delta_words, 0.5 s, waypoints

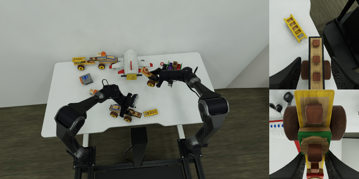R 96 794 553, -79 51 34, -33 10 -94, 31. L -20 886 362, 47 87 -16, -31 -1 -95, 49. Camera 1007, -1 87 50, 100 1 0

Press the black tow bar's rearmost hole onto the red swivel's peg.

R tipaway 0 close 31 L right 7 down 11 near 3 tipaway 0 close 1
